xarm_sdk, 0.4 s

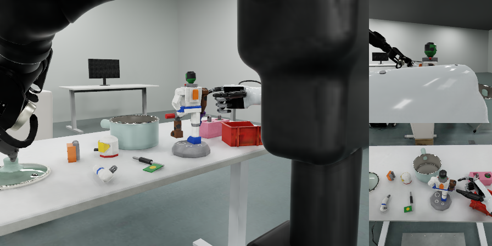R 371 -95 180, 23 91 34, 97 -24 0, 44, tips -68 127 182, -65 184 195, -65 125 142, -84 131 131, -103 137 119. L 485 462 55, 61 -61 -51, 71 70 0, 47, tips 38 106 195, 40 185 209, 45 124 155, 66 127 146, 87 134 139. Camera -271 556 254, 75 -64 -18, -65 -76 0
right.set_servo_cartesian([370.5, -94.9, 179.5, 0.0, -70.2, -103.9])
right.set_gripper_position(422)
right.move_thumb(-67.8, 127.2, 182.0)
right.move_index(-65.3, 183.9, 195.0)
right.move_middle(-65.3, 125.0, 142.5)
right.move_ring(-83.8, 131.0, 130.5)
right.move_little(-102.5, 137.3, 119.5)
left.set_servo_cartesian([485.0, 461.7, 55.4, -179.8, 59.6, 134.9])
left.set_gripper_position(428)
left.move_thumb(37.6, 106.1, 195.2)
left.move_index(40.2, 184.6, 209.3)
left.move_middle(45.5, 124.3, 154.6)
left.move_ring(66.3, 127.3, 145.7)
left.move_little(86.9, 134.1, 139.3)

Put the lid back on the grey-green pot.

right.set_servo_cartesian([370.6, -95.0, 179.5, 0.1, -70.2, -104.0])
right.set_gripper_position(470)
right.move_thumb(-67.7, 127.8, 181.7)
right.move_index(-65.3, 183.7, 195.0)
left.set_servo_cartesian([502.2, 446.5, 45.3, -179.8, 59.6, 135.0])
left.set_gripper_position(482)
left.move_thumb(37.7, 106.8, 195.2)
left.move_index(40.2, 184.5, 209.3)
